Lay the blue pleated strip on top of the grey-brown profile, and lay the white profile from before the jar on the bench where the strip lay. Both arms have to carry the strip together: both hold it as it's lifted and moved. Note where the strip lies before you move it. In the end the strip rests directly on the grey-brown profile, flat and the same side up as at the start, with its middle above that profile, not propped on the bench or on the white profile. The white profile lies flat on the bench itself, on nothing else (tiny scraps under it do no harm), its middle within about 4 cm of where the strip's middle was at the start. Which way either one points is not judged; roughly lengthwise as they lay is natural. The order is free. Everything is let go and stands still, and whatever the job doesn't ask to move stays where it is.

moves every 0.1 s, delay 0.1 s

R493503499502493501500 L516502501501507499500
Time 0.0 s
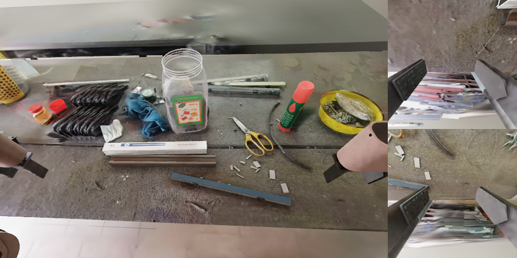C553 R586608289501600502600499496082e604576242 L378611295500600501600500498082e401578250

R487507497503486503500 L531504502502515497500
R484508496503483504500 L546506503503522496500
R483508496503482504500e516501491 L553507504503525496500
R483509497503482503493e520498490 L556507503503526495494
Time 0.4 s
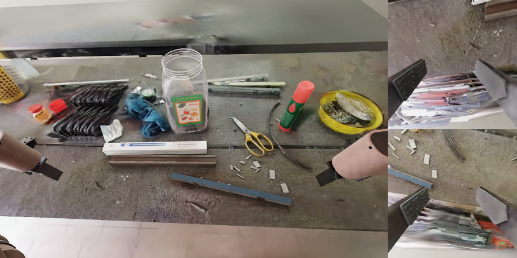C553 R580610289496600507598503517082e605577240 L392612295505600503597496475082e406579247

R484509496503481503493 L557507503503526495494e508508489
R484509496504482504495 L556507503504526495494e499510491
R484509496504482504500 L554508502504526496500
R484509496503482503500e512500492 L554508502503526496500
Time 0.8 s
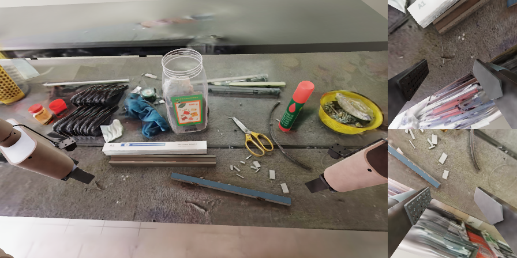C553 R572613288487598512587505548074e611578236 L418615297516599506577492437074e410582243

R483509496503482503500e512499492 L554508503503526496500
R484509496503482503494 L554507503504526496494
R484508496503482504494 L554507503504526496495e494499505
R483508496503482504495 L554507503503526496495e492496509
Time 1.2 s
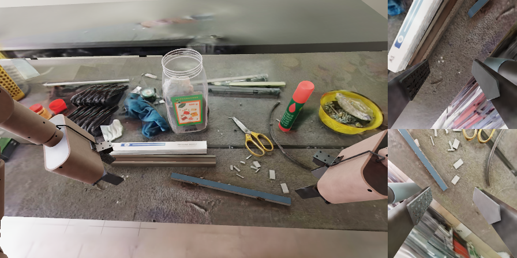C553 R564616287479597513570505571069e614578233 L443617298526597504547491412070e411582243

R483509496504483504500 L553508502503526496500
R483509496504482504500 L553507503504526496500
R484509496503482503500e508498496 L554507503504526495500e498485517
R484509496503483503495e508496497 L553506503503525495494e496480521
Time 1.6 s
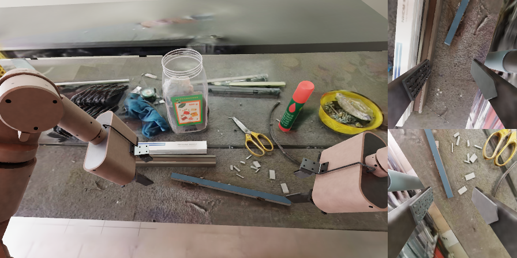C553 R556619286471595512547503588067e615579230 L467620299534594498509495401067e411577248

R484509496503482503495 L551507504504525496495
R486507497503485503500 L541506503503520498500
R487507497502487503500 L532504502502515498500e502476518
R493505498500493502500 L515502502501508499500
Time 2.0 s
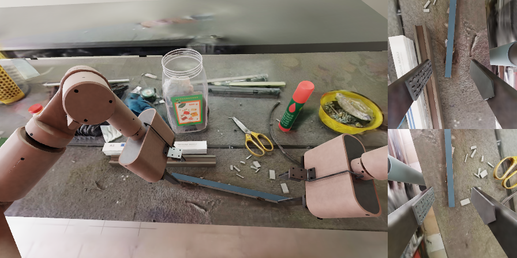C553 R551621286465593511526499597062e617579229 L484622300537593492481499402063e412570254

R499502499 L503501501
L498502500
L498501499
L498501499
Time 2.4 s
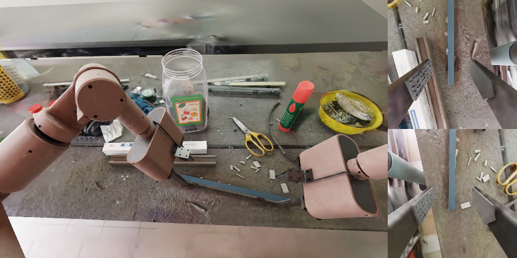C553 R550622285464593509522499597062e616580229 L487622300538592491477500403063e412567257

L499502499
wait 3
R499516500500501500484 L500516500500500500484
R497532499501501500484 L500532500501500500484
R497533498500501500485 L499534499500499500485
R498529497499501500490 L499530499500500500490e487503503
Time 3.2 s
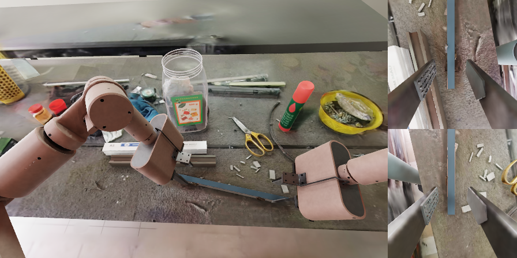C553 R549631286464593510524499597042e616582225 L487631300537592491477500403043e411569256

R499525498500500500492 L500525500500500500492e486498507
R499521499500500500495 L498523499500500501494
R500512499500500500472 L499512500500500501471
R500504499500500500473e503498500 L500503500500500500473
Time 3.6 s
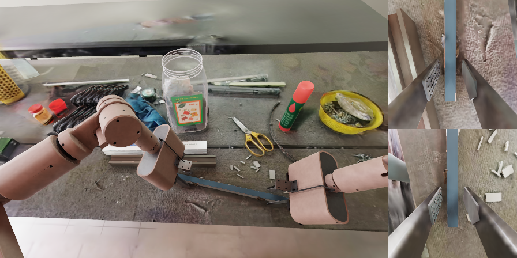C553 R549639285464593510524499597028e615585222 L486640300537593492477500403028e408570256

R500500500500500500490e504497502 L500500500500500500490
R500500500500500500492 L500500500500500500492
R500500499499500500492 L500500500500500500492
R500500500499500500492 L500501500500500500492
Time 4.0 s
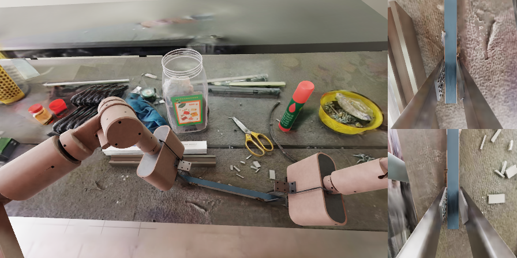C553 R549640285464593510523499597018e616585222 L486640300536593492477501403018e408570256

hold
hold
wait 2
R499486500 L500486500
R498473500 L499473500
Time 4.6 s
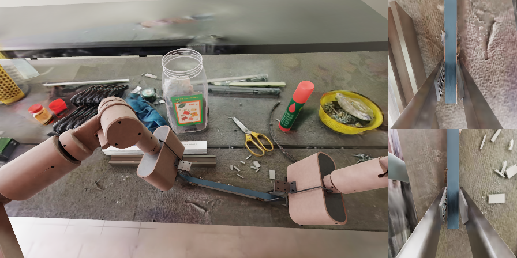C553 R549639285464593509523499597017e615584223 L486640300536593492477500403018e407570257

R484474507501498500490 L483474503500498500490
R470480513501496500490 L468480505500496500490e464500510
R458488517500495500490 L456490505500495500490e453505507
R451495519500494500490 L447499507500494501490
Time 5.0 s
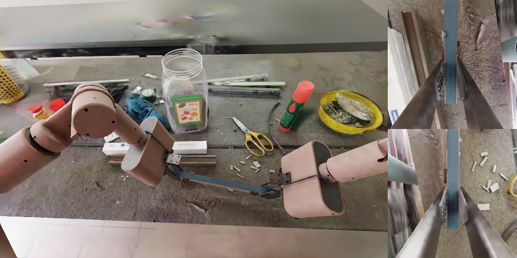C553 R541630288463593508520499598017e609582231 L477631301536593493480500402018e399570259

R448497519501494501490 L446501507500494500490
R447497518500495501490 L446500506500494500490
R447497518500494500490 L447500506499494500490
R446497518500494500490 L446501506499494500490
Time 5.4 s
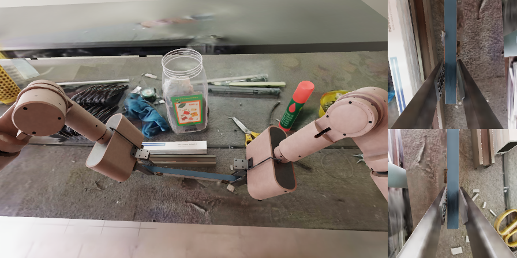C553 R518630298463593505511499599017e589578243 L453629305537593496489501401018e379574258

R449497518500495500490 L449501506500494501490
R451497517500495501490 L450501505500494501490
R462497513500496501490 L461501504500496500490
R471497509500497500490 L472500503500497500490
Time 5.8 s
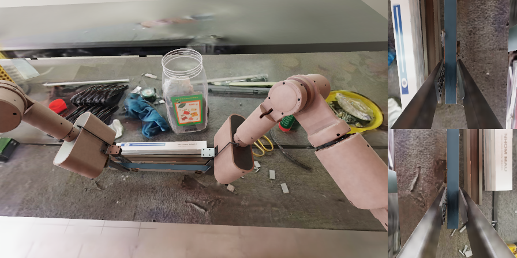C553 R501629305463593502504499600017e575573250 L436629307537593499496501400018e368576255

R485498504 L485500501e496503496
R495498501 L495500500e502503498
hold
hold
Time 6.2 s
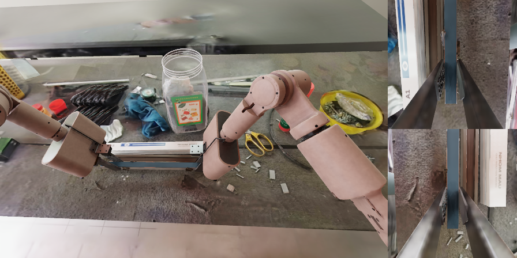C553 R496629307463593502503499600017e568570253 L431629308538593500497501400018e364576254

hold
R500501512 L500501511
R500502523 L500502523
R500504521 L500504520
R499507514 L501506514
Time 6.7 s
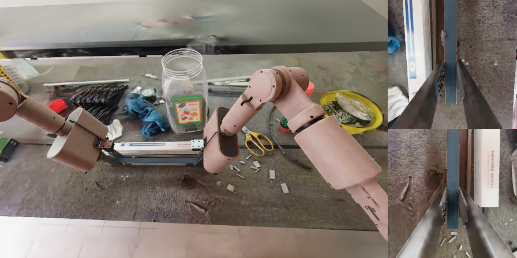C553 R496630313463593501502500600017e566566255 L431630314538593500498500400018e366574256

R499510506 L500509507
R499511502 L500510502
R500507501500500500515 L500506500500500500514
R500501500500500500515 L500502500500500500513
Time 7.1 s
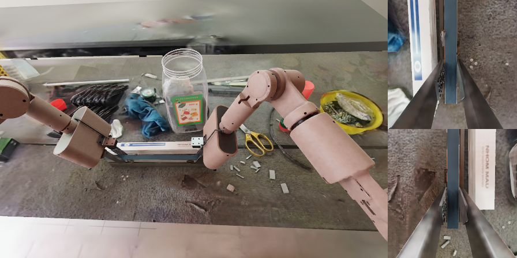C553 R496633315463593502503499600025e565565255 L431633316538593500498501400024e367573257

R500500500500500500507 L500500500500500500505
hold
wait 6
R500484500 L500494500
R501468500 L500488500
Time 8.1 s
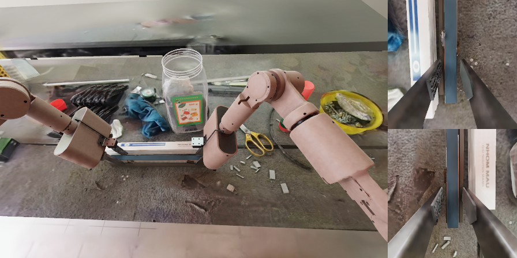C553 R496633315463593501503500600031e566565256 L431633316538593500498500400030e367573257

R519467498 L501483500
R536471497 L501480501
R553481495501500500510 L508483505500500498500
R562488493501500500510 L515486508500500496500
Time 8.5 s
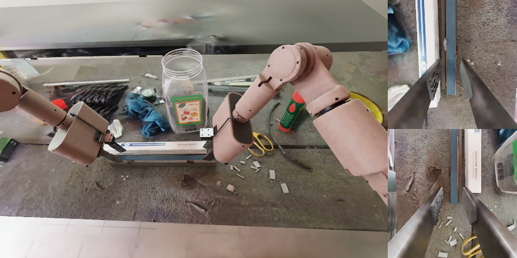C553 R505619313462592502502499600035e574564256 L432627317538593500499501400030e368571259

R567492491500501499510 L522491511500499494509
R567491491500501499507 L527495512500499493509
R567490492500500500508 L528496512500500493508
R566490492499500500506 L529496513500500493506
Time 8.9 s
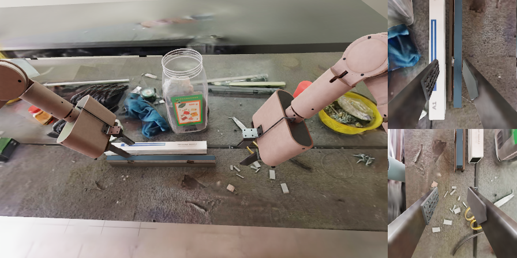C553 R531615309462593502502498600050e594567252 L441624320545589500499500400040e373569261

R567491492499501499509 L527497512500499494507
R566490492500501499507 L525497512500499494505e519497504
R565490491500501499508 L522497510500499495505
R564490491500501500506 L520497508500499495500
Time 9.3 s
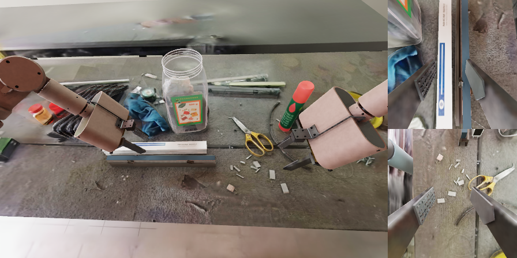C553 R561610304462593502502499600065e614565245 L453623325554584499500499400051e380567263

R551493493500501500505e527495485 L514498506500500496500
R538495495e518497490 L510498505
R518497497 L506498503
R505500499 L502498501
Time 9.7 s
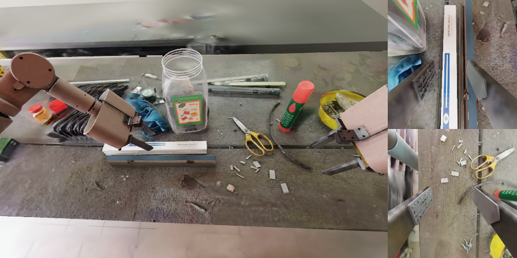C553 R578607301463593502503499600069e623563240 L457622327557582500501499400052e383565264

hold
hold
L499509500501500499500
L499518501
L499520500500500499496
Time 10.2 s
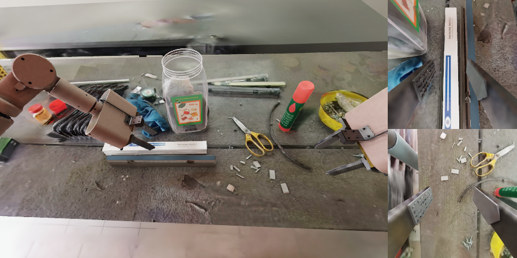C553 R578607301463593502503499600069e624563240 L458625328558582500500501400052e383566263

L499517499499500500495
L499515500
L500514500
L501508500500500500472
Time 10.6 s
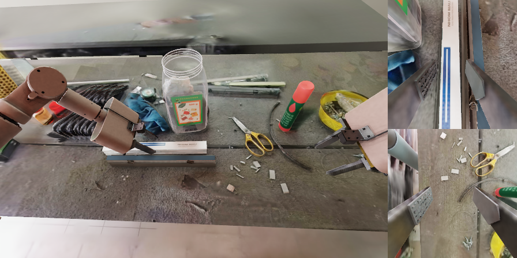C553 R578607301463593502503499600069e624563240 L457632328558582500500500400048e384567263

L500502500500500500472
L500500500500500500488
L500500500500500500488
L500500500500500500488
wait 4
L500484501
L500467501
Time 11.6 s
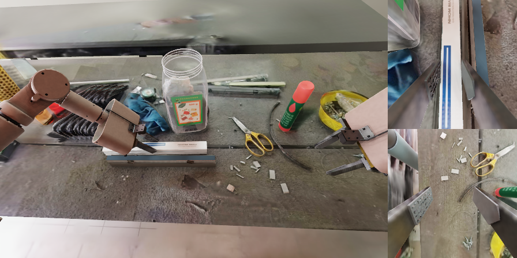C553 R578607301463593502503499600069e624563240 L457632328558582500500499400033e384567263

L504459499
L507457497
L527474486
L547491475
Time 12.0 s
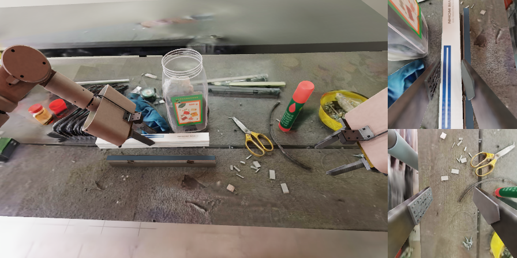C553 R578607301463593502503499600069e624563240 L460617326557582500501499400033e385565264

L556500467501500499490
L557501467
L558502467e525509491
L558502467500500500490e524504494
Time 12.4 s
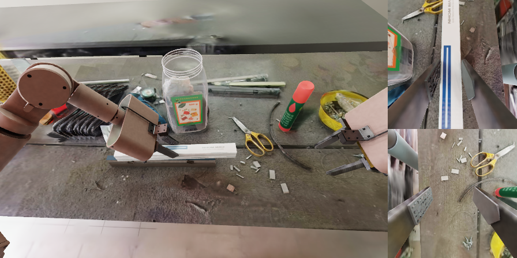C553 R578607301463593502503499600069e624563240 L485616311557582501503499400033e396571258

L557501467
L558501467
L553506470500500499490
L548510472e521498495
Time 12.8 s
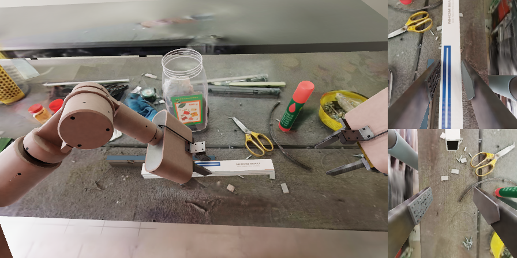C553 R578607301463593502503499600069e624563240 L508617298558581501503500400033e407572255

L531521481e507499498
L511531493
L503527498
L500520499
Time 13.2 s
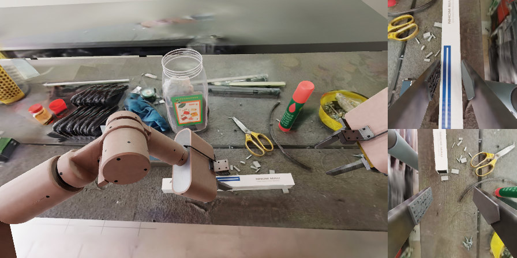C553 R578607301463593502503499600069e624563240 L516628292558581501503499400033e411573253

L500515499
L501512500
L501507500e497499502
Le496498503
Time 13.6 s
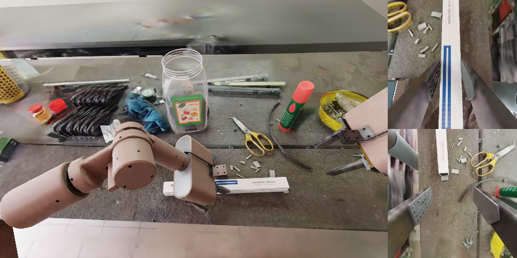C553 R578607301463593502503499600069e624563240 L517631293559581501503500400033e411575251

hold
hold
hold
L500500500500499501520
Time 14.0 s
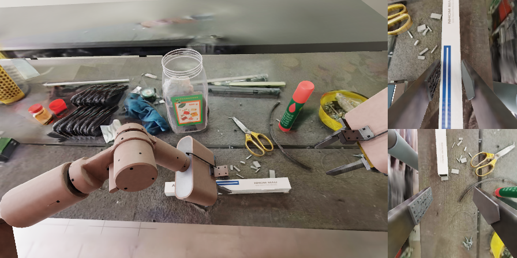C553 R578607301463593502503499600069e624563240 L517632292559581501503500400033e411574252

L500500499500499500520
L500500500501500500508
hold
hold
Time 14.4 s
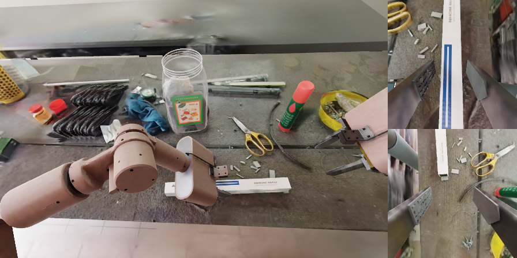C553 R578607301463593502503499600069e624563240 L516632293558581502504500400052e410574252

hold
L500487500
L500474500
L493466500500501500509
L485464500500501500509
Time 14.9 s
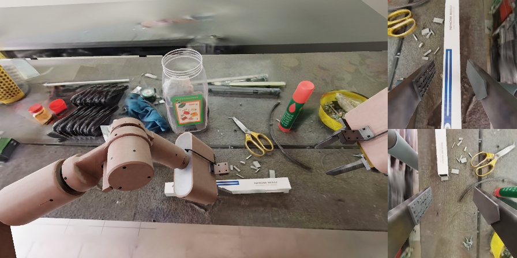C553 R578607301463593502503499600069e624563240 L516625292558581502503500400055e410573253

L474466500500500500509
L467469499501500500507
L471477500501500500506
L478483501
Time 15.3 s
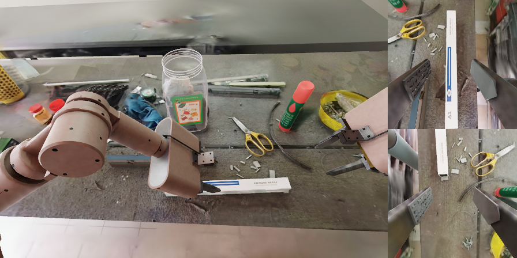C553 R578607301463593502503499600069e624563240 L504610292558581502503500400069e402572257

L489491500
L497498501e494497504
Le496497503
hold
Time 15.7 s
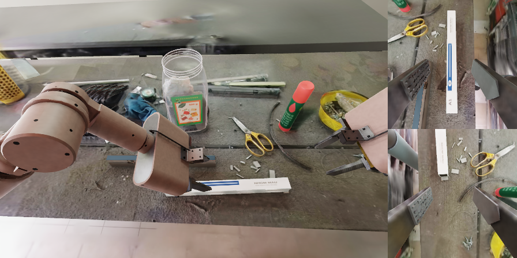C553 R578607301463593502503499600069e624563240 L501608292558581502503500400070e399571259

hold
hold
hold
hold
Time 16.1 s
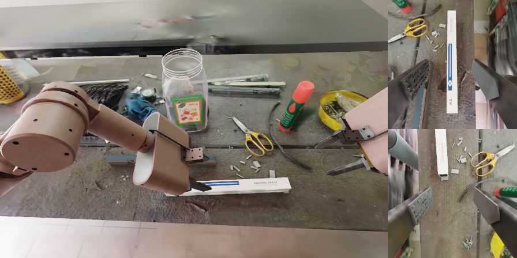C553 R578607301463593502503499600069e624563240 L501608292558581502503500400070e398571259

hold
hold
hold
hold
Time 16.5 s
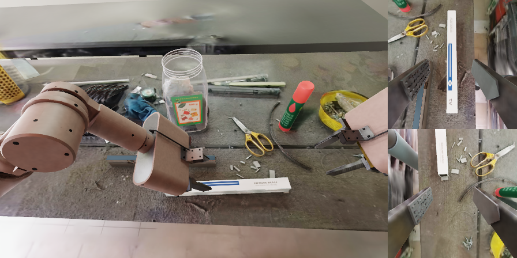C553 R578607301463593502503499600069e624563240 L501608292558582502503500400070e398571259

hold
hold
hold
hold
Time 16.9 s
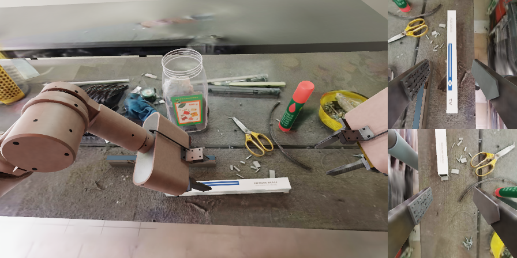C553 R578607301463593502503499600069e624563240 L501608292558582502503500400070e398571259

done
